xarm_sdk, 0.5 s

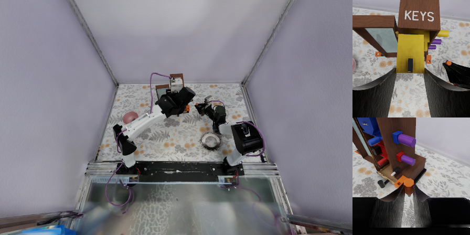R 403 -125 154, 76 65 -2, 65 -76 -1, 16. L 345 19 305, 89 9 -44, 12 -99 2, 52. Camera -173 -1 957, 51 2 -86, 1 -100 -2
right.set_servo_cartesian([402.8, -125.4, 153.9, -147.4, -88.9, 8.0])
right.set_gripper_position(156)
left.set_servo_cartesian([345.4, 18.8, 305.5, 177.1, -63.8, 9.3])
left.set_gripper_position(497)

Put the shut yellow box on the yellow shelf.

right.set_servo_cartesian([406.2, -124.8, 159.8, -106.8, -89.7, -32.7])
right.set_gripper_position(0)
left.set_servo_cartesian([365.9, 6.4, 290.5, 178.6, -62.1, 6.0])
left.set_gripper_position(110)
